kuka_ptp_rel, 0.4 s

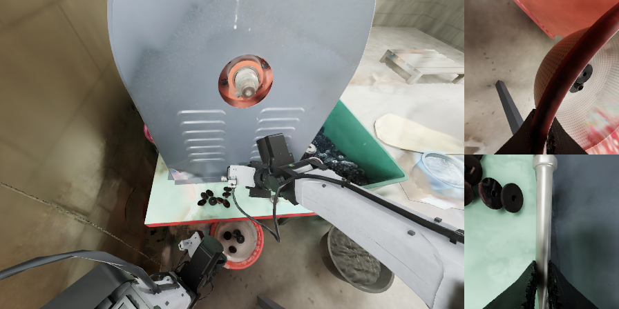R joints 14 104 66 -24 -9 -71, 408 -96 64, 41 25 -88, 91 -13 39, 12. L joints -40 114 23 30 4 -81, 215 12 -89, 31 -38 -87, 55 -68 49, 10. Camera 176 2 551, 57 -9 -82, -9 -99 5

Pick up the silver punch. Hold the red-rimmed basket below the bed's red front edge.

R: PTP_REL {A1 3.25, A2 1.09, A3 -2.36, A4 1.10, A5 8.60, A6 18.93}
R: GRIP(0.0)
L: PTP_REL {A1 12.06, A2 -0.75, A3 -6.20, A4 4.48, A5 5.55, A6 10.32}
L: GRIP(0.0)
